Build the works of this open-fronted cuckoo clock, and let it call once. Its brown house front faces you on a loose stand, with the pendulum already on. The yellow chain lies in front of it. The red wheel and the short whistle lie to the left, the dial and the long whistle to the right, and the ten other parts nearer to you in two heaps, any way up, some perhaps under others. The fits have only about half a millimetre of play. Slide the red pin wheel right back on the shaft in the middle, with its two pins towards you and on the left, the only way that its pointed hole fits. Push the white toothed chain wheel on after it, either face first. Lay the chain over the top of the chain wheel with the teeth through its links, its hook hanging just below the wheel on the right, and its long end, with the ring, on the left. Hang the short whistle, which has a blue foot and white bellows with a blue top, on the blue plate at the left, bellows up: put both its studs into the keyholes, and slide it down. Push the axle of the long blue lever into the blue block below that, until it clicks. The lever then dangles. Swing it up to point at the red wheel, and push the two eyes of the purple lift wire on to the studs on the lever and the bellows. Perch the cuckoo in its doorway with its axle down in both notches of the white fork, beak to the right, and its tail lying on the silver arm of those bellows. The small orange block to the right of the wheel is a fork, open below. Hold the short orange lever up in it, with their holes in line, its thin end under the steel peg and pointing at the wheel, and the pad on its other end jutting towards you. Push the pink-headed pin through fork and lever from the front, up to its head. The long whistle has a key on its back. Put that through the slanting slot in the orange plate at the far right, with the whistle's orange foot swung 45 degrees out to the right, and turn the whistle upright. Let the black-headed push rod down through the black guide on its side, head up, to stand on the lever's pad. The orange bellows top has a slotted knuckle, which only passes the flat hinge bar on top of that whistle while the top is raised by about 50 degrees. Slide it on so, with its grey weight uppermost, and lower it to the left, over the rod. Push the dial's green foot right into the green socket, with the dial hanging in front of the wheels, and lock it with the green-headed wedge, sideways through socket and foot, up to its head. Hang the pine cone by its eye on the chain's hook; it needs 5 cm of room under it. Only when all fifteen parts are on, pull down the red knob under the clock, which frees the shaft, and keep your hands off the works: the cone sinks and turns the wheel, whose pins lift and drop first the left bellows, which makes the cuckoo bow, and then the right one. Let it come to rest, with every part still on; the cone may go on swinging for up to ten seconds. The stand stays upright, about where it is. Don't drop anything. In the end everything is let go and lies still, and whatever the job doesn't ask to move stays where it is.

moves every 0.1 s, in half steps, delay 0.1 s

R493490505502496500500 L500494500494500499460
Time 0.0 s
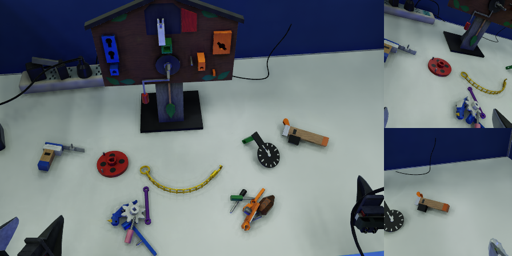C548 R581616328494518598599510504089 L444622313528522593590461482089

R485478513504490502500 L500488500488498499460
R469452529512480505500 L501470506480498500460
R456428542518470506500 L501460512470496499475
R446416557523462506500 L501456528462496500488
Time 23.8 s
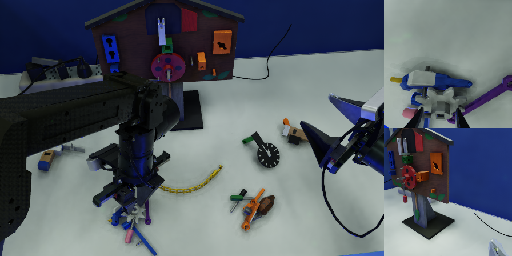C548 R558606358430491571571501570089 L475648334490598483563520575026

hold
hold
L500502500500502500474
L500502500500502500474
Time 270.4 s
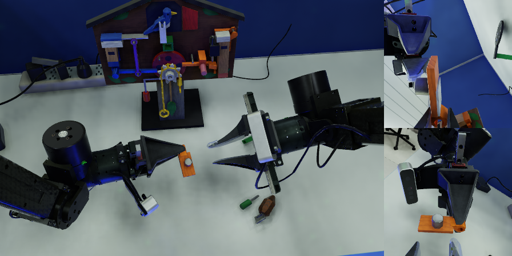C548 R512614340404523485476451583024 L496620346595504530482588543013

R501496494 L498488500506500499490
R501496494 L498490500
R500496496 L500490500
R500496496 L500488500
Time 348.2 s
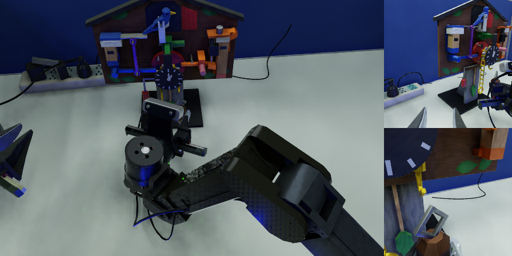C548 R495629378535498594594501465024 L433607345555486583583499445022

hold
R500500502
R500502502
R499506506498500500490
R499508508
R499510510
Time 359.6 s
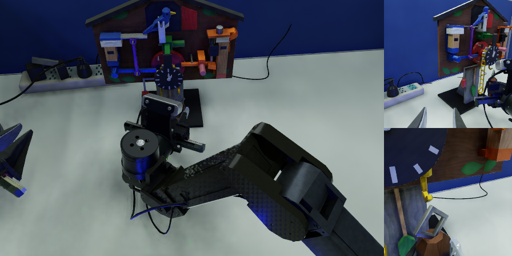C548 R495629381536500593593501464024 L433607345555486583583499445022

R496512516
R495512514
R497514512
R497516508
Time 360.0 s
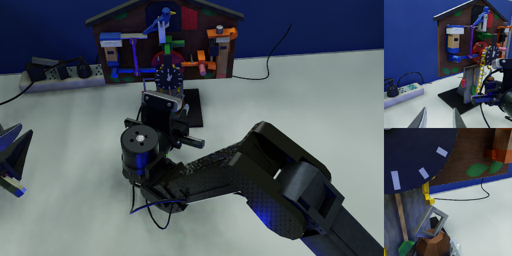C548 R494629383536500593593500464024 L433607345555486583583499445022

R497516508
R497518506
R498520504
R498520504
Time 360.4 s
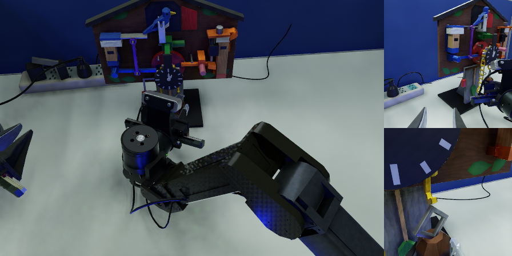C548 R494630384535500593593500465024 L433607345555486583583499445022

R498518504
R498514504
R498512504
R498510504
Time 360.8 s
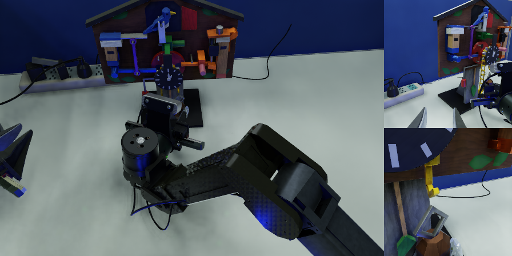C548 R494632384535500594594499465024 L433607345555486583583499445022

R498510504
R498510504
R498510504
R500508502
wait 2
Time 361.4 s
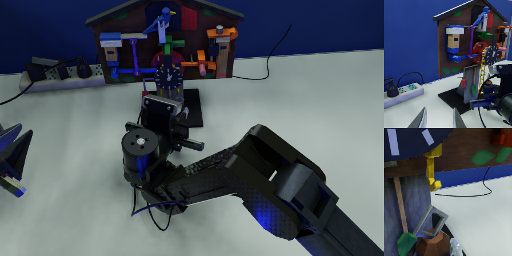C548 R494633384535500594594500465024 L433607345555486583583499445022

hold
R500500500
R500498500
R500496500
R500492500
R500490496500498500490
R503486494
R503484490
R501480488
R502482484
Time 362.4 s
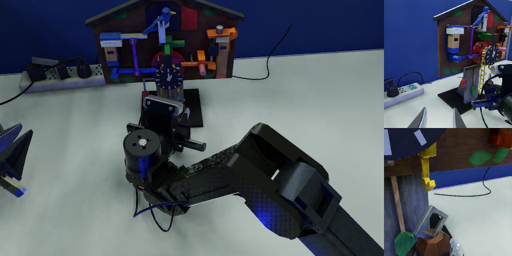C548 R495632383534501594594499466024 L433607345555486583583499445022

R502486482
R500486484
R501486486
R504486484
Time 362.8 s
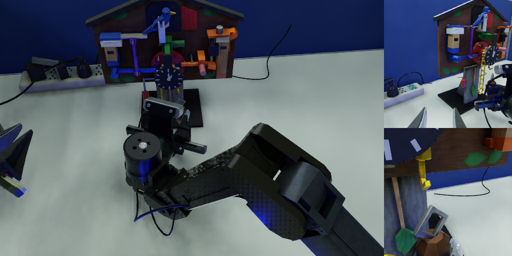C548 R495632381534500594594499467024 L433607345555486583583499445022

R503486486
R503486490
R503488494
R502490496
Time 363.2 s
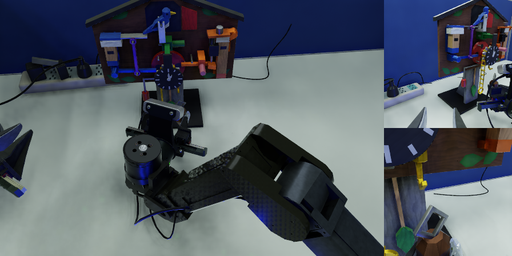C548 R495631379534500594594500466024 L433607345555486583583499445022

R502490496
R502490496
R500492496
R500496498
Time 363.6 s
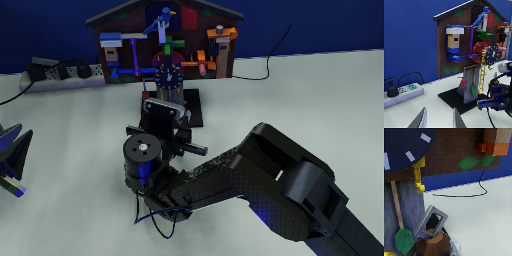C548 R495630379534500594594500466024 L433607345555486583583499445022

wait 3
R500496500
R500494502
R500490504498500500490
R500490504
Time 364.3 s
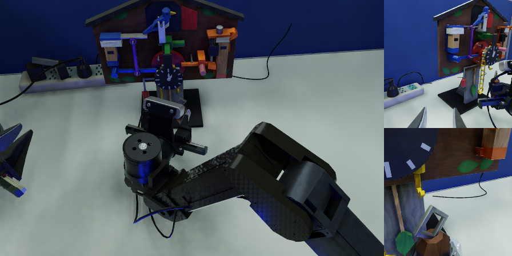C548 R495629379534500594594500466024 L433607345555486583583499445022

R497488508
R497490510
R497492514
R496494516
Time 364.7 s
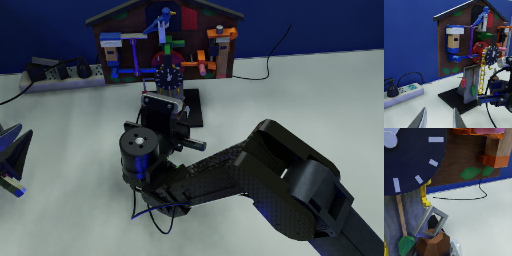C548 R494627380534501594594499466024 L433607345555486583583499445022

R498498518
R498502518
R496504516
R495508514
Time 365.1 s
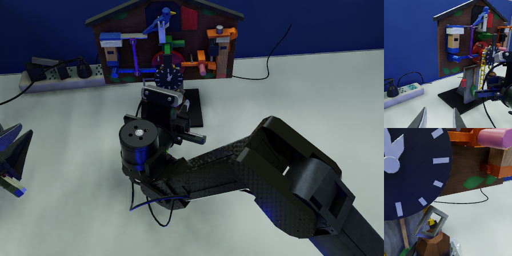C548 R495624382535501594594500465024 L433607345555486583583499445022

R495514510
R497516510
R497516508
R497518508
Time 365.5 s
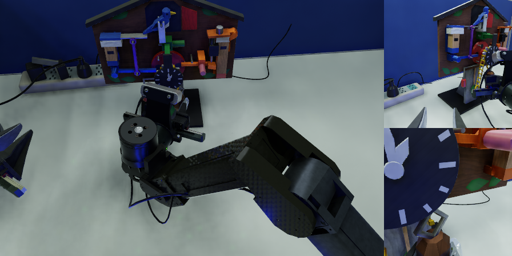C548 R494625383535501594594500465024 L433607345555486583583499445022

R497518506
R498520504
R498518502
R498516502
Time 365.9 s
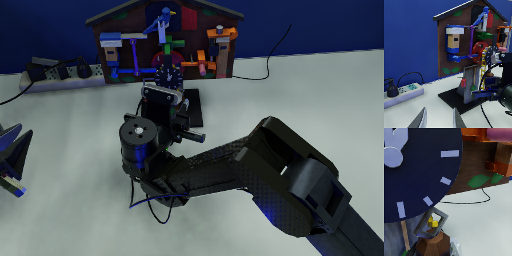C548 R494626384535501594594499465024 L433607345555486583583499445022

R498514502
R498516504
R498514504
R498512502
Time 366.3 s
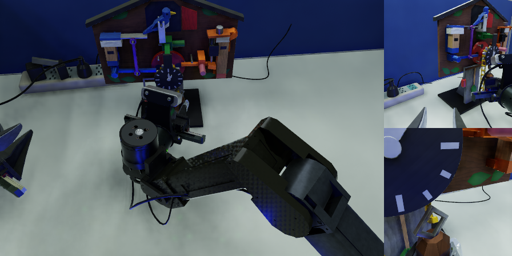C548 R494627384535501594594499465024 L433607345555486583583499445022

R498510502
R498510504
R498508502
R498506502
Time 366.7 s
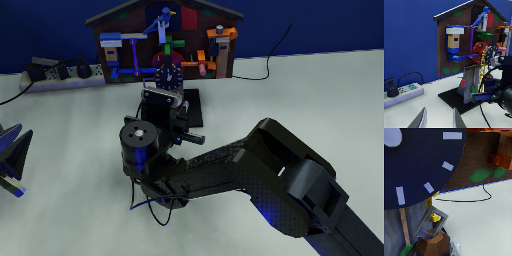C548 R494628384534501594594499466024 L433607345555486583583499445022

hold
hold
hold
hold
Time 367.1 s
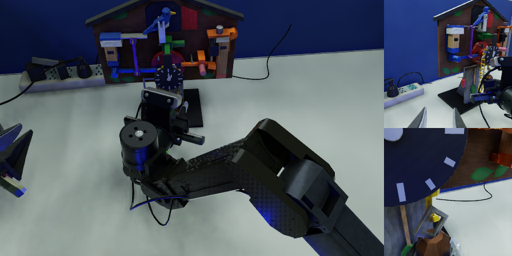C548 R494628384534501594594500466024 L433607345555486583583499445022

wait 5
R502500500500500500514
R502498500500500500512
R502498500500500500509
hold
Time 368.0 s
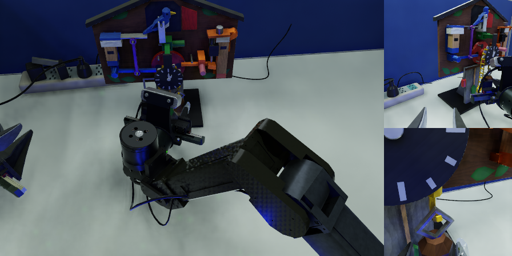C548 R494628384534501594594500466035 L433607345555486583583499445022

hold
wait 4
R498498496 L500500500500500500506
R497498494 L502500500500500500506
R494498481 L507502513500498500500
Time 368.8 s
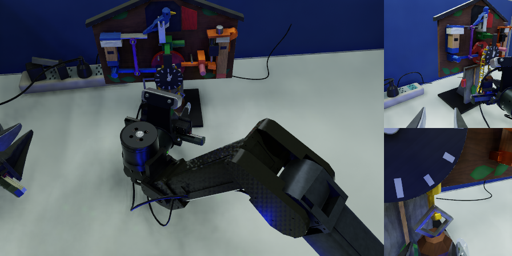C548 R494629384534501594594499466035 L433607345555486583583499445027

R491496471 L510504525500496498500
R490490459500498502500 L519512546500490496500
R495486451 L528516561498488496500
R500486464 L521512550498488498500
